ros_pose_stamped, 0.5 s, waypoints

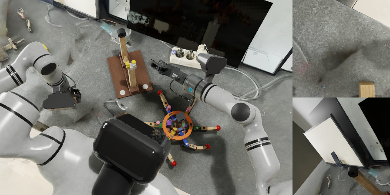R 393 127 242, 23 90 -38, 60 -43 -67, 43. L 190 390 41, 6 5 -100, -54 84 1, 46. Camera 2 -65 1013, 32 19 -93, 51 -86 0
right_pose: {position: {x: 0.3926, y: 0.1270, z: 0.2417}, orientation: {x: -0.803, y: -0.210, z: -0.269, w: 0.489}}
right_gripper: {position: 0.0425}
left_pose: {position: {x: 0.1902, y: 0.3902, z: 0.0414}, orientation: {x: -0.280, y: 0.959, z: 0.017, w: 0.034}}
left_gripper: {position: 0.0456}

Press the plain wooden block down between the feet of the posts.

right_gripper: {position: 0.0430}
left_pose: {position: {x: 0.1889, y: 0.3885, z: 0.0261}, orientation: {x: -0.281, y: 0.959, z: 0.016, w: 0.035}}
left_gripper: {position: 0.0461}
